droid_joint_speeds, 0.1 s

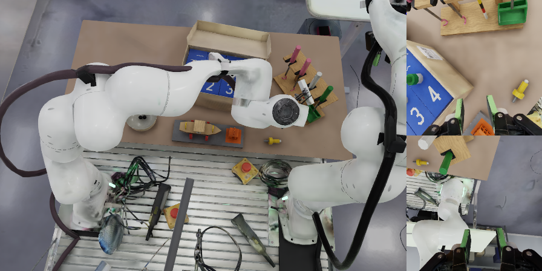R joints 4 -12 -12 -98 -14 60 -25, 345 -523 392, -47 -12 -87, 28 -96 -2, 41. L joints -62 20 -15 -97 40 123 -41, 272 -243 163, 47 -7 -88, -72 -61 -33, 34. Camera -248 -25 1162, 37 1 -93, 8 -100 1

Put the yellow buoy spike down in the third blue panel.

[0.00, 0.00, 0.00, 0.00, 0.00, 0.00, 0.00, 0.51, 0.14, 0.20, -0.18, 0.32, -0.45, -0.26, 0.80, 0.59]
